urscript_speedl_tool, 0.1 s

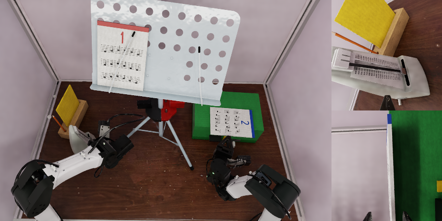R 271 972 461, 40 2 92, -3 100 -1, 35. L -300 968 448, -60 49 63, 74 64 20, 0. Camera 1113, 1 85 53, 100 -1 0

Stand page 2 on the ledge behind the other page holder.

speedl(in_tool([0.002, 0.010, 0.006, -0.03, 0.00, -0.04]), a=5) # right
rq_move(162) # right
speedl(in_tool([0.000, 0.000, 0.000, 0.00, 0.00, 0.00]), a=5) # left
rq_move(255) # left
